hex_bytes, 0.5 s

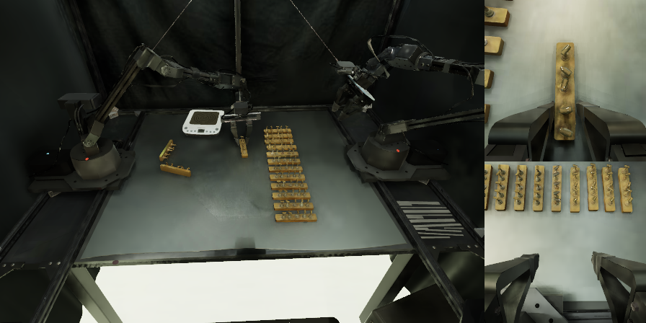R 317 427 804, -57 82 -1, -3 -1 100, 54. L -2 576 848, 6 83 -55, -99 0 -11, 22. Camera 588, 0 62 79, 100 1 0

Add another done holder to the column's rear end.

80080080080080080000091481065A7F87F7802FFF
